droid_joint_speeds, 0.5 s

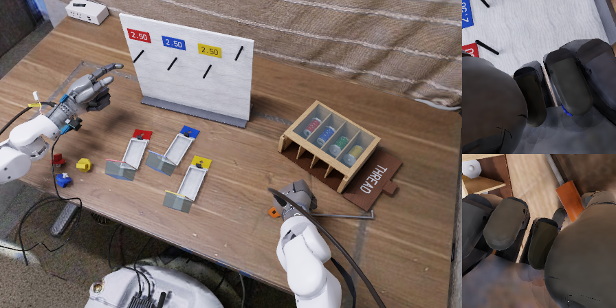R joints -67 -58 -6 -105 -70 14 18, 509 -355 15, 19 -23 -96, -95 -30 -12, 26, tips -13 -149 234, -10 -178 233, 4 -138 136, 28 -137 128, 37 -151 114. L joints 46 30 22 -73 -40 -16 -4, 664 208 173, 40 -90 16, 84 29 -47, 95, tips -67 117 222, -70 226 219, -24 140 125, -1 144 121, 16 150 113. Camera 84 -330 901, 52 18 -84, 33 -94 0

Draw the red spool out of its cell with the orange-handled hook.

[0.05, 0.18, -0.40, -0.22, -0.89, -0.42, 0.51, 0.70, 0.000, 0.000, 0.000, 0.000, 0.000, 0.000, 0.000, 0.000, 0.000, 0.000, 0.000, 0.000, 0.000, 0.000, 0.000, 0.00, 0.00, 0.00, 0.00, 0.00, 0.00, 0.00, 0.00, 0.000, 0.000, 0.000, 0.000, 0.000, 0.000, 0.000, 0.000, 0.000, 0.000, 0.000, 0.000, 0.000, 0.000, 0.000]
